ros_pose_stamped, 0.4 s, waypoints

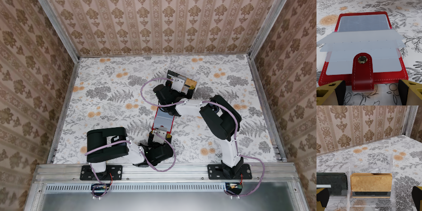R 422 -105 132, 84 -50 -20, -51 -86 3, 94. L 189 12 12, 86 -24 -46, -28 -96 -2, 59. Camera -166 -1 954, 49 3 -87, 0 -100 -3
right_pose: {position: {x: 0.4221, y: -0.1049, z: 0.1315}, orientation: {x: 0.750, y: -0.196, z: 0.606, w: 0.175}}
right_gripper: {position: 0.0935}
left_pose: {position: {x: 0.1886, y: 0.0122, z: 0.0119}, orientation: {x: 0.844, y: -0.124, z: 0.518, w: 0.066}}
left_gripper: {position: 0.0588}

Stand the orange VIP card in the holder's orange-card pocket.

right_gripper: {position: 0.0938}
left_pose: {position: {x: 0.1722, y: 0.0219, z: 0.0387}, orientation: {x: 0.837, y: -0.108, z: 0.533, w: 0.062}}
left_gripper: {position: 0.0604}
